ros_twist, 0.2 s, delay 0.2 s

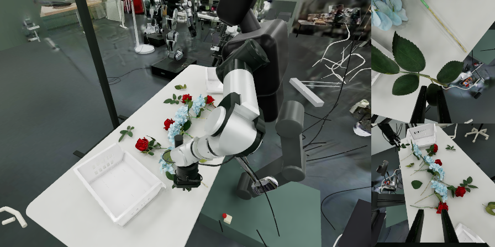R 280 -324 328, 11 67 -74, 94 -30 -14, 32. L 68 449 103, 0 1 -100, -86 -52 -1, 15. Camera -157 845 880, 38 -65 -66, -87 -50 -1

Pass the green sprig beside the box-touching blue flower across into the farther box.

right_twist: {linear: {x: 0.000, y: 0.000, z: 0.000}, angular: {x: 0.00, y: 0.00, z: 0.00}}
right_gripper: {position: 0.032}
left_twist: {linear: {x: 0.001, y: -0.001, z: 0.101}, angular: {x: 0.00, y: 0.00, z: 0.00}}
left_gripper: {position: 0.000}
